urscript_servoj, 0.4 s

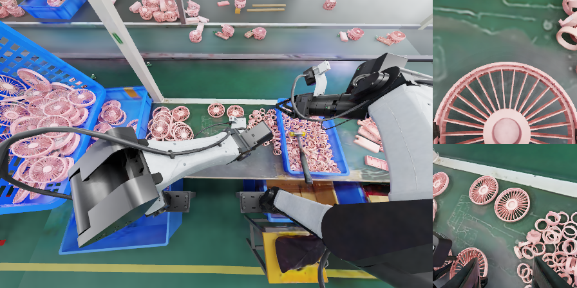R joints -26 82 72 -61 -48 -37, 320 -230 215, 53 57 -63, 45 -82 -36, 38. L joints -59 102 63 -27 -22 -58, 256 -97 52, 51 -12 -85, 1 -99 15, 88. Camera 50 -5 554, 35 0 -94, 1 -100 0
servoj([-0.4586, 1.4267, 1.2494, -1.0581, -0.8347, -0.6510]) # right
rq_move(156) # right
servoj([-1.0317, 1.7851, 1.0979, -0.4764, -0.3856, -1.0050]) # left
rq_move(26) # left

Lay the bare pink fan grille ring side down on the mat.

servoj([-0.4294, 1.4337, 1.3276, -1.1270, -0.6699, -0.6445]) # right
rq_move(154) # right
servoj([-1.0586, 1.8864, 1.1039, -0.4986, -0.5353, -1.0149]) # left
rq_move(131) # left
